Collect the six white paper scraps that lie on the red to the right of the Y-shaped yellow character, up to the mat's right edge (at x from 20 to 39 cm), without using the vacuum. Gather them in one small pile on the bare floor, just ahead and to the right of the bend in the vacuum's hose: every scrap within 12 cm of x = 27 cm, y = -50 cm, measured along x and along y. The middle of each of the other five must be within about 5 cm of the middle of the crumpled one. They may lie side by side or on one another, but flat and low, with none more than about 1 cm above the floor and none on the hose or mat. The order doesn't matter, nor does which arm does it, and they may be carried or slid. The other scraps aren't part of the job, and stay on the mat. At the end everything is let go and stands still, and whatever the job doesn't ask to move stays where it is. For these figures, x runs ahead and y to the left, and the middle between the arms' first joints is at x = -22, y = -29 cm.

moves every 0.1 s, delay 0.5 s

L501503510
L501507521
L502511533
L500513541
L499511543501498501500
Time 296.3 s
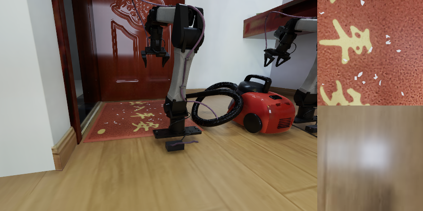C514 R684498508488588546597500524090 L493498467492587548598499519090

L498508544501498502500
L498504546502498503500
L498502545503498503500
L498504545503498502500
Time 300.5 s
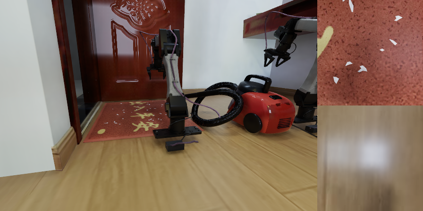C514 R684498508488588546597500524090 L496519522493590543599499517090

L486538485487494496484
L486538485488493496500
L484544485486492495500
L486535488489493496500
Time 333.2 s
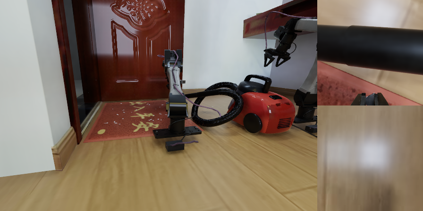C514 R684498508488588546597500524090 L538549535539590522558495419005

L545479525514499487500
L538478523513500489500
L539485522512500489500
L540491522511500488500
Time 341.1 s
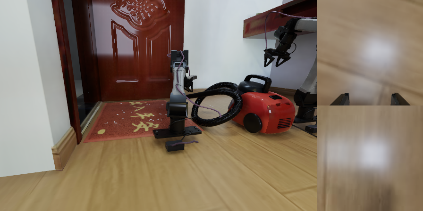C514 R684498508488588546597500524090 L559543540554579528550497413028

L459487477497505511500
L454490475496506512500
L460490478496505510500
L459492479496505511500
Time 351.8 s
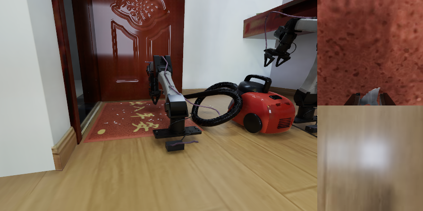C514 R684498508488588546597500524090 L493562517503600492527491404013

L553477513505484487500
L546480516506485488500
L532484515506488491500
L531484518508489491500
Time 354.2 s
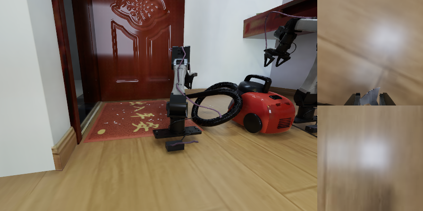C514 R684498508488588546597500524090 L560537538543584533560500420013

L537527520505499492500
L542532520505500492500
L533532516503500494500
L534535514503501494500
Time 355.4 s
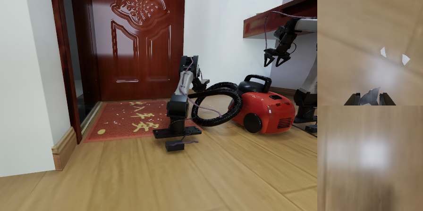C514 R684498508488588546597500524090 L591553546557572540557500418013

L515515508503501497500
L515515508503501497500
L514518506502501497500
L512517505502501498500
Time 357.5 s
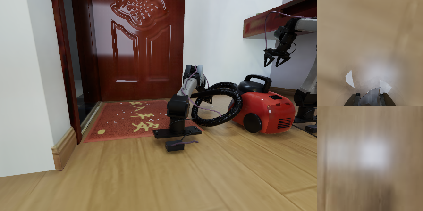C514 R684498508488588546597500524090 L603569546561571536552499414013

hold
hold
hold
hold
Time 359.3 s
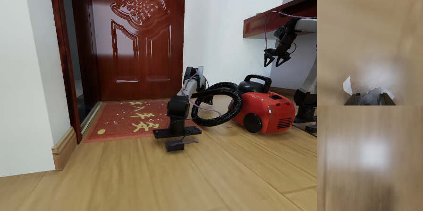C514 R684498508488588546597500524090 L604570546562569537552499415013

L500499500500500500508
L500499500500500500506
hold
hold
hold
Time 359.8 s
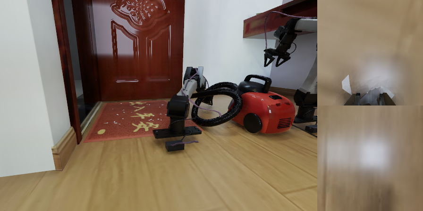C514 R684498508488588546597500524090 L604570546562570537552499415014

L494491503501500499500
L488484506502500498500
L476473508501494499500
L463458513501489501500
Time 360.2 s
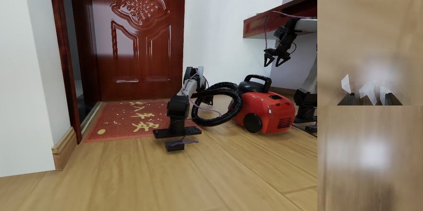C514 R684498508488588546597500524090 L604571546561570537552499415020

L453444517502482502500
L447438518502477504500
L447448512500474505500
L448461508498473506500
L458478504497478505500
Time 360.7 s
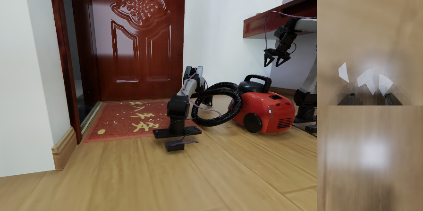C514 R684498508488588546597500524090 L600571545560572535554495416020

L457484503496477505500
L453483502496475505500
L460482502498479504500
L457476502499477504500
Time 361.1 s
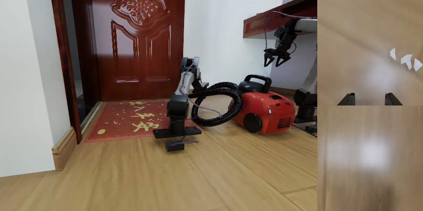C514 R684498508488588546597500524090 L586554549550573547570498429020

L454473502499475504500
L462479501499480503500
L458480500499478503500
L454482498498476504500
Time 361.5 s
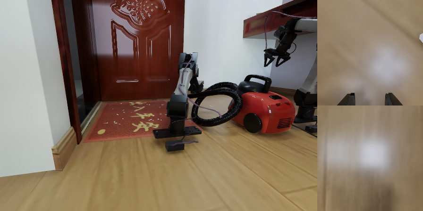C514 R684498508488588546597500524090 L577553548539578549581497441020

L449483496496472504500
L445481495496470504500
L444482494496469503500
L444481494497469503500
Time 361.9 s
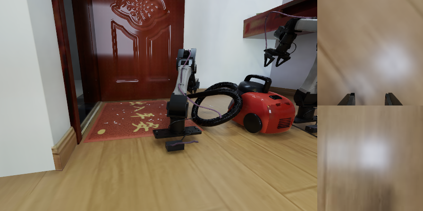C514 R684498508488588546597500524090 L567549547528580553590497457020

L446482493497468502500
L447482493497468502500
L448482493497468502500
L448482494498469502500
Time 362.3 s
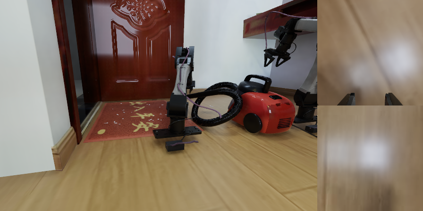C514 R684498508488588546597500524090 L556547546514584552598497479020

L448489493497469501500
L449498490496469501500
L450505490495468501500
L451511490495468501500
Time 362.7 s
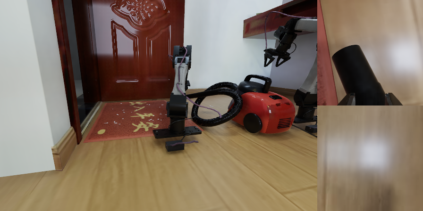C514 R684498508488588546597500524090 L542547543499588548600498506020

L453519491495469501500
L454526490494469502500
L456533491494469502500
L457535493495469502500
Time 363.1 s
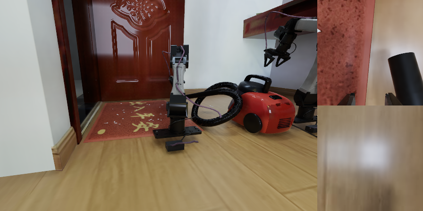C514 R684498508488588546597500524090 L529543541488589544594496533020

L463537495496471502500
L469535496497475503500
L476528498497481503500
L482524499498486503500
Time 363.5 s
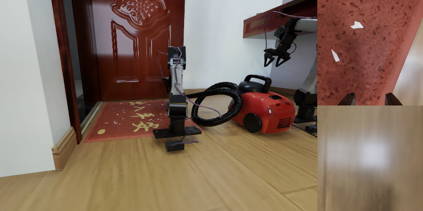C514 R684498508488588546597500524090 L518546539480591536581495558020

L484520501498490503500
L484519499497492503500
L485519499497493503500
L486518498496495503500
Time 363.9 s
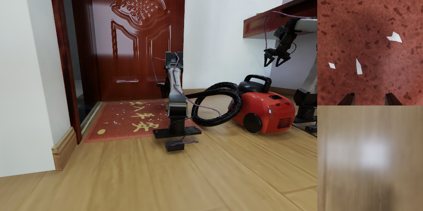C514 R684498508488588546597500524090 L510557538474593526563496578020

L488517497496496502500
L489517498496497502500
L490515497496497502500
L491514497496497501500
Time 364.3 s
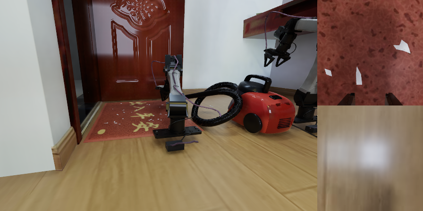C514 R684498508488588546597500524090 L509561539474593524558495581020

L492514497496498501500
L491512496496498501500
L491512495496498502500
L491510495496498502500
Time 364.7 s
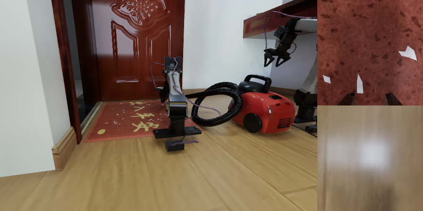C514 R684498508488588546597500524090 L508564540474594523557495582020

L491510496496498503500
L491510496496498503500
L491510495496498503500
L491509494496498503500
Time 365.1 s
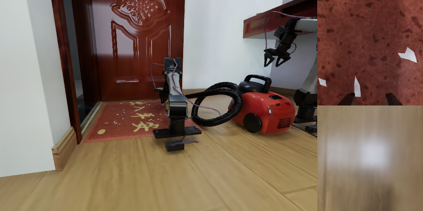C514 R684498508488588546597500524090 L508565540475594523556495582020

L492505495498498503500
L495501498
L497499500
hold
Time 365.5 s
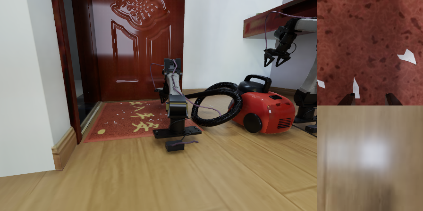C514 R684498508488588546597500524090 L508566540476595521556496583020

hold
hold
L501497502
L501496502
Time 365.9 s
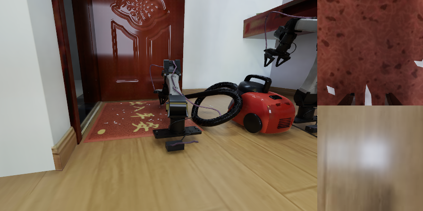C514 R684498508488588546597500524090 L506567539474595519555499584020

L501496502
L501496502
L501495501
L501495501
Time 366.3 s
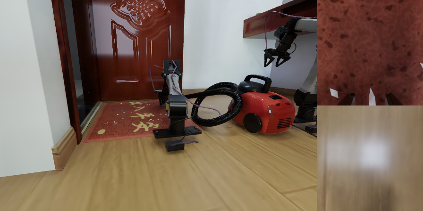C514 R684498508488588546597500524090 L505568539473594518555500584020

L501496501
L501496501
L501496501
L501496501
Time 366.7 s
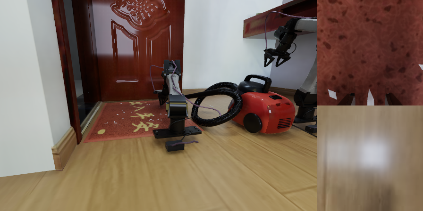C514 R684498508488588546597500524090 L505569539473594519555499584020

L501496501
L501496501
L502500500500501499500
L503503500
L503505500499501499500
L503508499
L502510499498501499500
L502513498497501499500
L503515497496501499500
L503515497496501499500
L503516497496501499500
L502519495496501499500
L502520495495501499500
L502521495495501499500
L502520495495501499500
L502518495496500499500
L502514496497500499500
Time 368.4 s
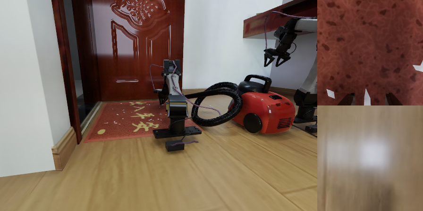C514 R684498508488588546597500524090 L505567540473594520555499584020

L502507498
L501504499
L501504499
L501504499
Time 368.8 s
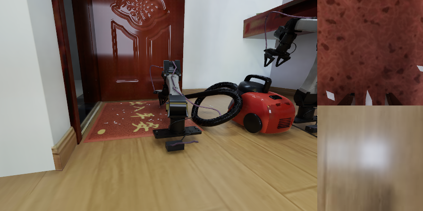C514 R684498508488588546597500524090 L505570539473595517555501584020

L501504499
L501504499
L501504499
L501504499
L501504499
L501503499
L500503499
L500503499
L500503499
L500503499
L500503499
L500503499
L500503499
L500503499499500500485
L500503499499500500485
L500503498499500500493
hold
L500502499
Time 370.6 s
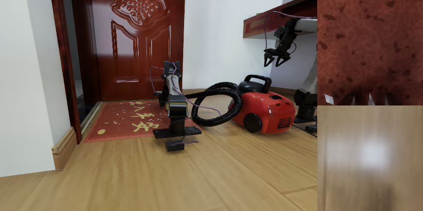C514 R684498508488588546597500524090 L506571539473595517555501584020

L500502499
L500496499
L500489499
L505475492
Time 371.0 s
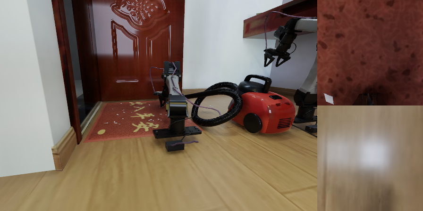C514 R684498508488588546597500524090 L506571539473595517555501584004

L510461484
L509462484
L508463487
L504462497504500501500
L500462501505500501500
L500462501505500501500
L499462502505500501500
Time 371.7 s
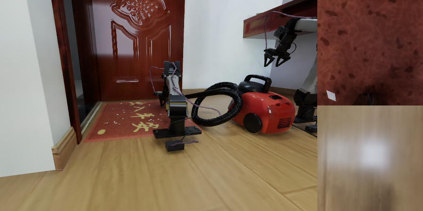C514 R684498508488588546597500524090 L506571537474595514555503584004

L499463504506500501500
L499465507508500501500
L499473508507499501500
L499486506505499501500
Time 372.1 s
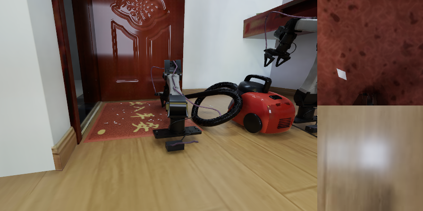C514 R684498508488588546597500524090 L508571534474596511555505583004

L498500504
L498506502
L498506502
L498506502
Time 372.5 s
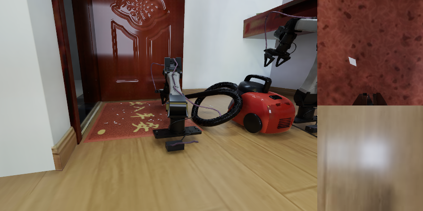C514 R684498508488588546597500524090 L508564533474596513555503583004

L498506501
L498506500
L499506500
L499507499
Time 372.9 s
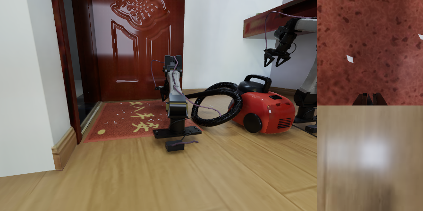C514 R684498508488588546597500524090 L509560534474595516555501584004

L500507498
L500507498
L500506498
L500506498
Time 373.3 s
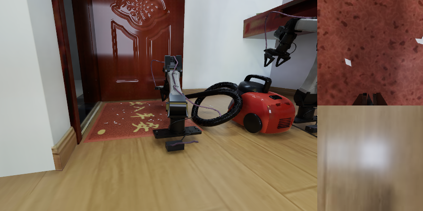C514 R684498508488588546597500524090 L508560535473595517555500584004

L500505498
L500502498
hold
hold
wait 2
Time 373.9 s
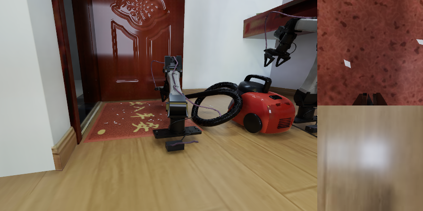C514 R684498508488588546597500524090 L508562535473595517555501584004

hold
L501490501501502502500
L502481502503503504500
L508472504504509506500
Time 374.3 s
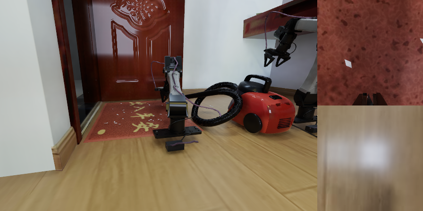C514 R684498508488588546597500524090 L508562535473595516555501584004

L514464507505515506500
L522455512507521505500
L526448517509525504500
L530450519510528504500
L532455519510529503500
L535461519509530503500
L537464519509530502500
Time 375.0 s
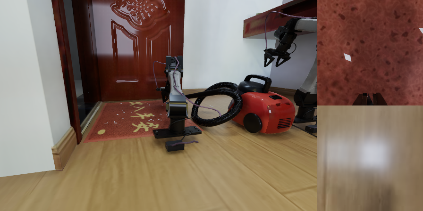C514 R684498508488588546597500524090 L512561535471594517563505578004

L540467519510531501500
L542467519510531500500
L543466520511531499500
L544465522513531498500
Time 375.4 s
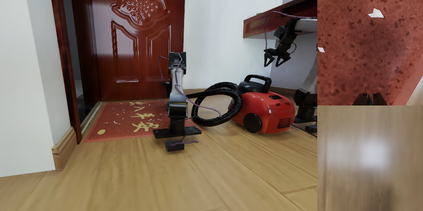C514 R684498508488588546597500524090 L521552538473592529580505559004

L545466521513531497500
L546466520514531497500
L547466520514531496500
L548468519514532496500
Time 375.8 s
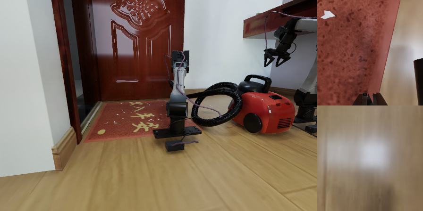C514 R684498508488588546597500524090 L530551540479591536592506538004

L550469518514532495500
L550471517514532495500
L551475516514532495500
L551479515514532494500
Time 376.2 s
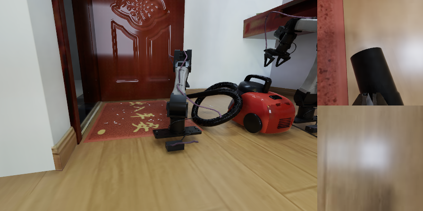C514 R684498508488588546597500524090 L543550544493589545600504509004

L552483514513532493500
L553489513513532493500
L554495511512532493500
L555499511513533492500
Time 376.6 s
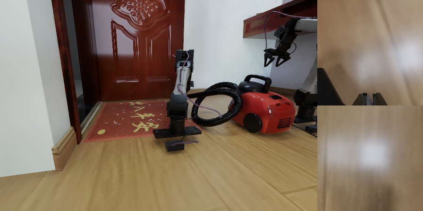C514 R684498508488588546597500524090 L555547548508586551598502482004

L555499510513533490500
L555497509514533489500
L555497508515532488500
L557499505515532487500
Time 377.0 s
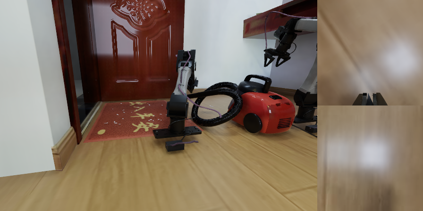C514 R684498508488588546597500524090 L566547549523582553591500460004

L556503500514531486500
L554505497513530486500
L544500497512525488500
L540501496511523489500
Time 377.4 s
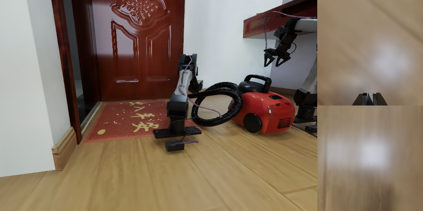C514 R684498508488588546597500524090 L580554550543577547575498434004

L536499496510520491500
L533498496509519491500
L526494498508515493500
L522494497506511495500
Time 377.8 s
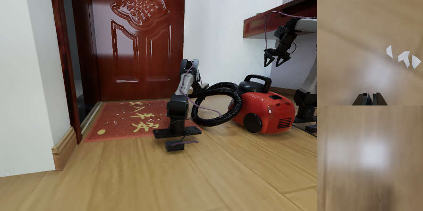C514 R684498508488588546597500524090 L591561548558572539560496420004

L519494496505509496500
L517496495504508497500
L517498495503507498500
L514497497503506498500
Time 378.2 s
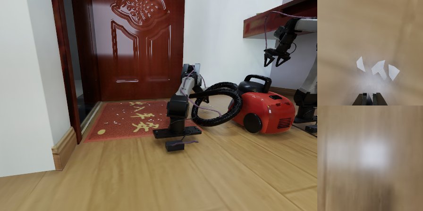C514 R684498508488588546597500524090 L599567546566568531546496411004

L512496498503505498500
L510496498503505498500
L510497499503504498500
L509497499503504498500
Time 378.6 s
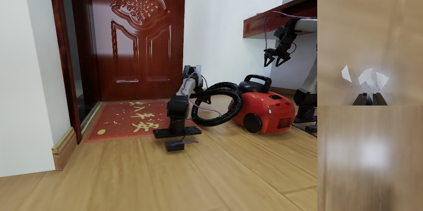C514 R684498508488588546597500524090 L602569544567568529542497409004

L509499499503504499500
L509500499502504499500
L508500500502504499500
L508497501503504498500
